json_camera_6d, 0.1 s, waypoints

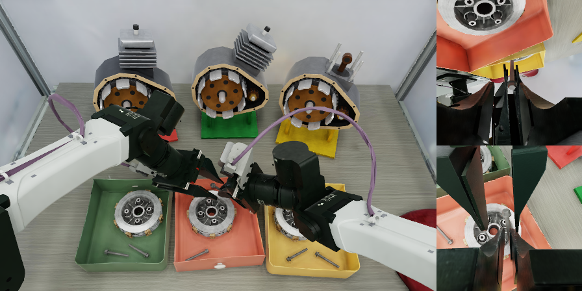R 13 94 659, -83 -7 56, 37 -82 44, 5. L -16 87 649, 50 49 72, 33 -87 37, 31. Camera 709, 0 -60 -80
{"right": {"position": [0.013, 0.094, 0.659], "rotation": [-0.429, -0.565, -0.705, 0.367, -0.822, 0.435], "gripper": 0.005}, "left": {"position": [-0.016, 0.087, 0.649], "rotation": [-0.802, -0.051, 0.595, 0.327, -0.872, 0.366], "gripper": 0.031}}

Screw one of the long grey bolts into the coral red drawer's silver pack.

{"right": {"position": [0.013, 0.095, 0.659], "rotation": [-0.436, -0.560, -0.704, 0.363, -0.825, 0.432], "gripper": 0.000}, "left": {"position": [-0.014, 0.088, 0.653], "rotation": [-0.804, -0.048, 0.593, 0.323, -0.873, 0.366], "gripper": 0.031}}
